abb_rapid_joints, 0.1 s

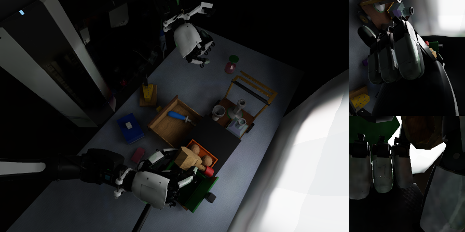R joints -35 -72 71 36 51 -38, 537 -18 197, 12 99 7, -96 13 -23, 52, tips 39 106 69, 39 30 76, 23 74 8, 39 72 -5, 53 72 -17. L joints 80 -20 31 -15 -57 114, 350 352 178, 22 25 -94, 77 -64 0, 44, tips 29 -107 73, 30 -37 76, 20 -74 9, 32 -73 -5, 47 -73 -20. Camera 578 -108 717, -26 32 -91, 77 63 0
T_ROB_R: MoveAbsJ [-34.5,-71.7,71.5,36.0,51.0,-37.6], vmax, fine, tool0;
T_ROB_R: g_MoveTo 52.2;
T_ROB_R: Set_thumb [38.6,106.3,69.2];
T_ROB_R: Set_index [39.5,29.5,75.6];
T_ROB_R: Set_middle [23.4,73.7,8.3];
T_ROB_R: Set_ring [38.7,71.8,-4.9];
T_ROB_R: Set_little [52.7,72.4,-16.7];
T_ROB_L: MoveAbsJ [79.7,-20.4,31.2,-15.1,-56.7,114.1], vmax, fine, tool0;
T_ROB_L: g_MoveTo 44.2;
T_ROB_L: Set_thumb [29.1,-107.1,73.1];
T_ROB_L: Set_index [30.3,-37.3,76.3];
T_ROB_L: Set_middle [19.5,-73.8,8.9];
T_ROB_L: Set_ring [32.0,-72.8,-4.8];
T_ROB_L: Set_little [47.3,-72.7,-20.0];

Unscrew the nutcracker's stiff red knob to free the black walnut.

T_ROB_R: MoveAbsJ [-40.0,-75.8,76.5,33.7,58.0,-26.0], vmax, fine, tool0;
T_ROB_R: g_MoveTo 6.4;
T_ROB_R: Set_thumb [38.6,106.6,69.2];
T_ROB_R: Set_index [39.5,29.4,75.6];
T_ROB_L: g_MoveTo 50.4;
T_ROB_L: Set_thumb [29.1,-107.0,73.1];
T_ROB_L: Set_index [30.4,-38.0,76.1];
